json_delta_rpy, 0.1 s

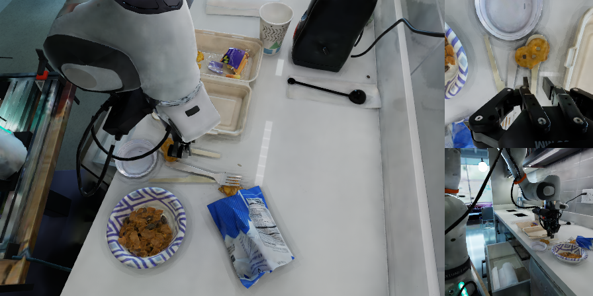R 523 -43 39, 0 0 -100, 24 97 0, 26. Camera 587 -308 539, 2 45 -89, 100 -5 -1

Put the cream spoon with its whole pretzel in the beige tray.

{"arm": {"position": {"x": 0.0, "y": 0.3, "z": -0.2}}}
